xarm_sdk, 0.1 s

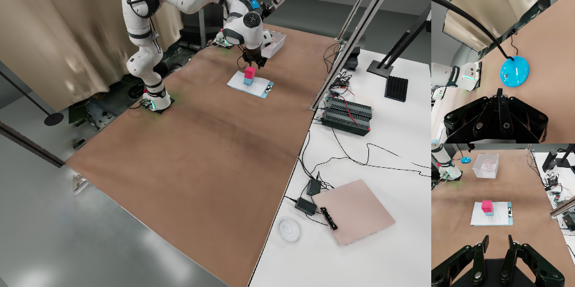R 559 -201 309, -2 53 -85, 100 3 -1, 52. L 132 873 99, -57 -46 -68, 7 80 -60, 0. Camera 857 -1151 898, -30 48 -82, 86 51 -1
right.set_servo_cartesian([558.9, -200.6, 308.9, -179.5, -31.7, 91.2])
right.set_gripper_position(504)
left.set_servo_cartesian([132.1, 872.6, 99.1, -138.4, -25.1, 154.5])
left.set_gripper_position(0)

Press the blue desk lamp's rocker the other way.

right.set_servo_cartesian([559.1, -200.4, 309.1, -179.5, -31.7, 91.2])
right.set_gripper_position(506)
left.set_servo_cartesian([121.4, 869.5, 93.2, -138.5, -25.0, 154.0])
left.set_gripper_position(1)
